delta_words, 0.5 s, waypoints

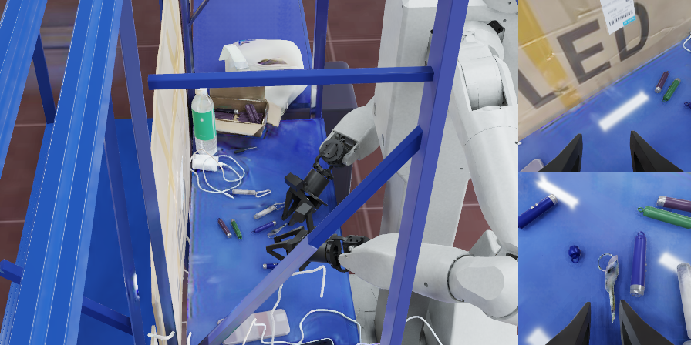R 77 1538 1500, -59 62 -52, -66 1 75, 22. L 36 1419 1299, -86 31 40, 48 24 84, 37. Camera 1564, 0 68 74, 100 0 0

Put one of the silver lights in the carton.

R left 14 up 20 away 45 tipnear 2 cw 3 tipleft 3 open 16 L right 0 tipaway 0 open 1
